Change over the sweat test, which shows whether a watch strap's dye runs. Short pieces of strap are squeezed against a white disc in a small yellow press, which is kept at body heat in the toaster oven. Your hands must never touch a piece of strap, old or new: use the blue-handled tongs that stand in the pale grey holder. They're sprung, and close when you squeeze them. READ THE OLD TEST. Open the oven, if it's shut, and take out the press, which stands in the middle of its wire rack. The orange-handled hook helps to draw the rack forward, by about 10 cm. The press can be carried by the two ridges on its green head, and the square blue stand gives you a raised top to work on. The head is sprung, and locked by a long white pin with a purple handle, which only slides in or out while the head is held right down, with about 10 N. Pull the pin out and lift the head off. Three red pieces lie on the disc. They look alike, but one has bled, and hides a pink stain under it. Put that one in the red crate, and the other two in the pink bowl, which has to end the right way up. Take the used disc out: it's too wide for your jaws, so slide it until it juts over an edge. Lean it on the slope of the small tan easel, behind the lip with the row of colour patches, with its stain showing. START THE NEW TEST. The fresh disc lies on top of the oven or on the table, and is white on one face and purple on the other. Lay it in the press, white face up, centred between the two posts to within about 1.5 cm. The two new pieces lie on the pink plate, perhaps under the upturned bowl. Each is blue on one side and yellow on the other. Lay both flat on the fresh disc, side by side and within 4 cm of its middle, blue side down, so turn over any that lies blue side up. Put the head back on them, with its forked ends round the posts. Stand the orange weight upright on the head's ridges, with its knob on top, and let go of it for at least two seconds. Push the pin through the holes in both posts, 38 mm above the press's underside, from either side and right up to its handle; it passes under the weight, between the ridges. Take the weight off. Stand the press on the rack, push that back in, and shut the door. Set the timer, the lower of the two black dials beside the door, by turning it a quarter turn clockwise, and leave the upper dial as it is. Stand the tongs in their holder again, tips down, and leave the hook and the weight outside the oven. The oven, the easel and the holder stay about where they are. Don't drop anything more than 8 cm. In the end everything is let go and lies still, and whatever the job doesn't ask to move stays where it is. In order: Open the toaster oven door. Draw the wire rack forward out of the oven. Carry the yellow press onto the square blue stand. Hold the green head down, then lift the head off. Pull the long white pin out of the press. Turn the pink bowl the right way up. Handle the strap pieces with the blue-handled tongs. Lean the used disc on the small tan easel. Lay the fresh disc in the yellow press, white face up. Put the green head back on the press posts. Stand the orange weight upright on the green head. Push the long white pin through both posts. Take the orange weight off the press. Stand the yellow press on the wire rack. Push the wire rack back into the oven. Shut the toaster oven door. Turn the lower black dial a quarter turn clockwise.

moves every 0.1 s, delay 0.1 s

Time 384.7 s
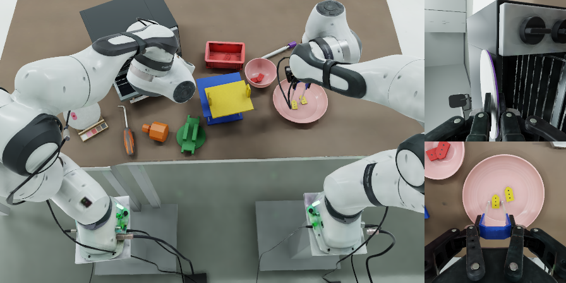C565 R575763426500600500600500505044e614655321 L447742459461538584517592466010e405654330

L497511495496499500490
L498511497496499500491
L498511498497499500491
L498511499497499500491
L498511499497499499491
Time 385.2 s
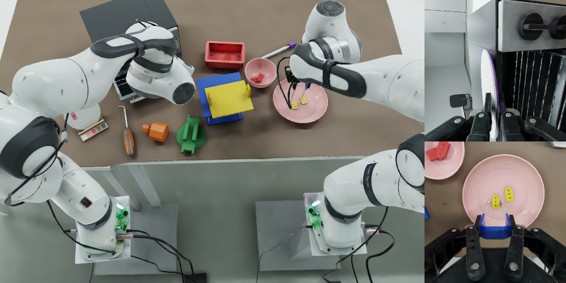C565 R575763426500600500600500505044e614655321 L447742458460538583517592465010e403654328

L498511499497499499491
L498501499497499499491
L498492499497499499491
L498482499497499499491
L499472501
L500460503
L502451504500500500493
L511452497500503500495
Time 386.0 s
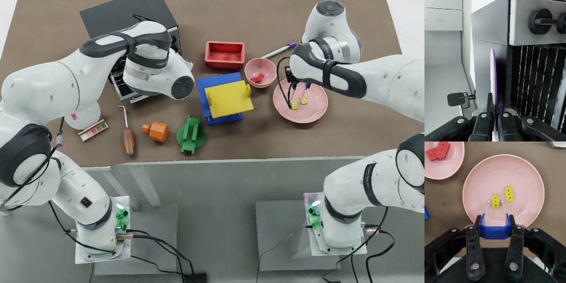C565 R575763426500600500600500505044e614655321 L446736456460541582518591463005e401655325

L521451491501505500495
L532463482502508500495
L538475477502509500495
L539487473502510501495
L528492480501507501495
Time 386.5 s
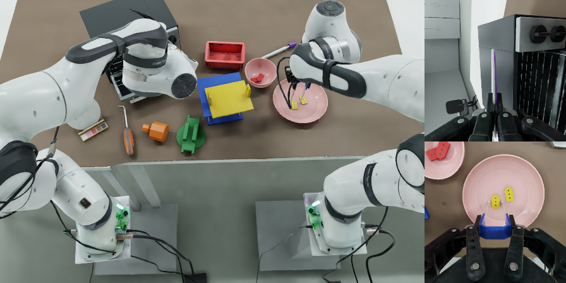C565 R575763426500600500600500505044e614655321 L456728448467544584516590459005e396656319

L526494480501507501495
L527493479502507500495
L532493475502509500495
L527491480502507499495
L529491479502507499495
